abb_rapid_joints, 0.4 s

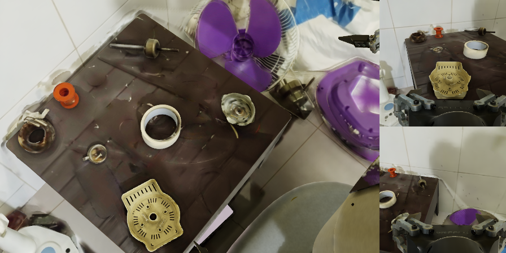R joints -112 76 72 135 19 -31 -38, 300 -337 252, 79 21 -58, 27 -96 1, 103. L joints 116 -71 -28 -113 -8 -6 3, 252 196 69, 83 -23 -50, -27 -96 0, 103. Camera 166 228 951, 26 -26 -93, -71 -70 0
T_ROB_R: MoveAbsJ [-112.4,76.4,72.0,134.7,18.8,-31.1,-38.4], vmax, fine, tool0;
T_ROB_R: g_MoveTo 103.4;
T_ROB_L: MoveAbsJ [115.6,-71.1,-27.6,-113.1,-8.2,-5.6,3.5], vmax, fine, tool0;
T_ROB_L: g_MoveTo 103.4;

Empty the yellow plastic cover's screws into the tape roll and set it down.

T_ROB_L: MoveAbsJ [115.1,-70.9,-26.7,-112.3,-7.9,-6.0,2.7], vmax, fine, tool0;
